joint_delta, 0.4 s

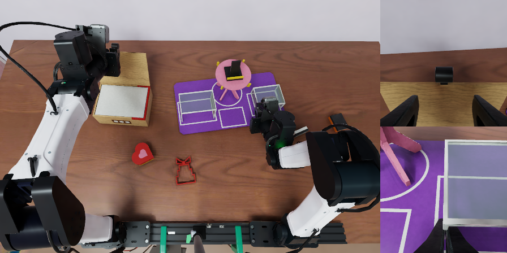R joints 3 112 28 54 -5 -3, 414 -216 41, 86 13 -49, 15 -99 0, 3. L joints 3 95 74 -10 8 5, 500 267 251, 85 -7 -52, -8 -100 -1, 45. Camera 67 36 793, 35 -1 -94, 0 -100 1

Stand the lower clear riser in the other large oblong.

R505549499553509505497 L500500500500500500501
